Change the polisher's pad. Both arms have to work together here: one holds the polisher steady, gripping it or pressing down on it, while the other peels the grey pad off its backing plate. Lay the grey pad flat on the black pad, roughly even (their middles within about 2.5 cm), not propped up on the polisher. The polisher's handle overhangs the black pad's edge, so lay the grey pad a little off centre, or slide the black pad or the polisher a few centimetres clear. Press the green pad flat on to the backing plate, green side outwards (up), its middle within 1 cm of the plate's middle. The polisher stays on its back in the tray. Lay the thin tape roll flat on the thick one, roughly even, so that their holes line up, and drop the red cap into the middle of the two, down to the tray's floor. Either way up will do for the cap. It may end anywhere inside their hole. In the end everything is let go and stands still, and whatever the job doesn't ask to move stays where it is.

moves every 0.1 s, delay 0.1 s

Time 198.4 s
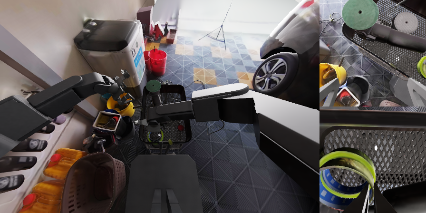C560 R489654299499600500496500600007e557566301 L455612334547582532556501417099e383556262

R501508496
R502505496
R501503495
R500502495
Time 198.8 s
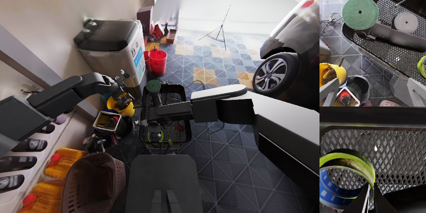C560 R489656300499600500496500600007e557567301 L455612334547582532556501417099e383556262

R500502495
R500502496
R500500498
hold
hold
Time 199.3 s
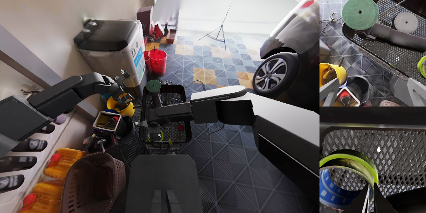C560 R489656298500600500496500600007e556568301 L455612334547582532556501417099e383556262

hold
R500499500500500500514
R500499499500500500514
R500499500500500500510
hold
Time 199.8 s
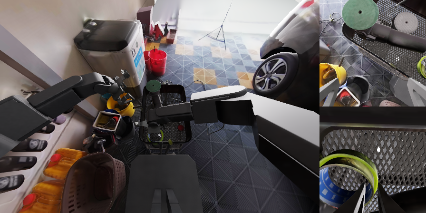C560 R489656298500600500496500600019e556568301 L455612334547582532556501417099e383556262

hold
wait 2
R500486500
R500474499
R503457499
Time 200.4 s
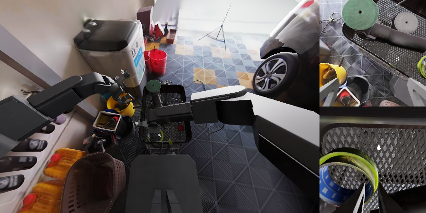C560 R489655297501600500496501600019e557567301 L455612334547582532556501417099e383556262

R510446506
R526460511501503500510
R534478508501504498510
R535491503499504497506
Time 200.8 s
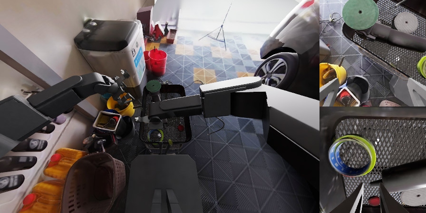C560 R494641299502600501497499600026e565561304 L455612334547582532556501417099e383556262

R536493502499504497511
R537494504500504497510
R541494505500504496506e529482501
R530494505500503497500e518481503
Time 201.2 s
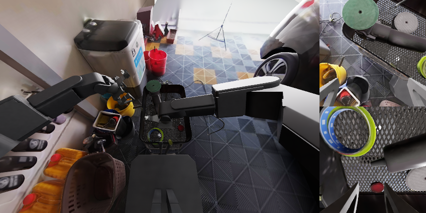C560 R508641299507600499503501600037e575559303 L455612334547582532556501417099e383556262

R529493506500502497510
R532494504500503498510
R543496504500505496506
R532496504500503497500
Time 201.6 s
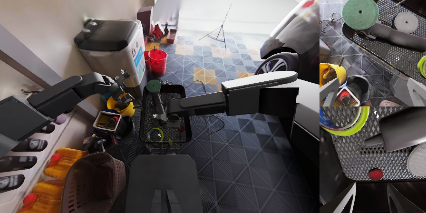C560 R519641301511599499506500600046e582555303 L455612334547582532556501417099e383556262

R523501504500502498506
R521505503500502498506e508491500
R524508504500502498500e508492499
R521510506500503497500
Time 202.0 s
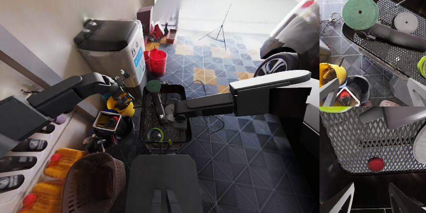C560 R527643301513599498508501600051e587553302 L455612334547582532556501417099e383556262

R513510508501503498500
R507511505
R506510502
R504509500
